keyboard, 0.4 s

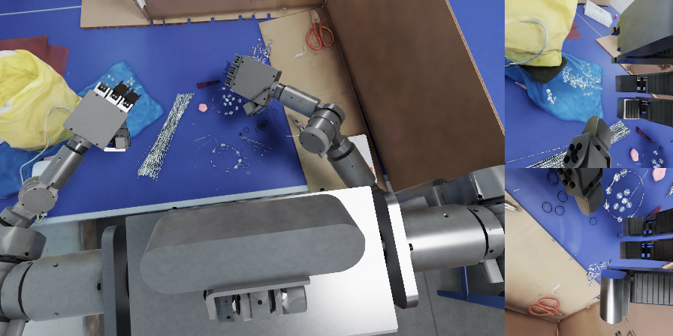R -6 804 382, 13 96 24, 54 13 -83, 36, tips -59 -68 135, -68 -112 134, -42 -127 131, -5 -90 64. L -348 742 276, -16 97 19, 13 -17 98, 22, tips -57 92 119, -57 117 115, -34 140 123, -11 105 32. Camera 910, 0 99 17, 100 0 0

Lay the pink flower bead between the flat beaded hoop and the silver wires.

R> d14 r7 w2 e1 z2
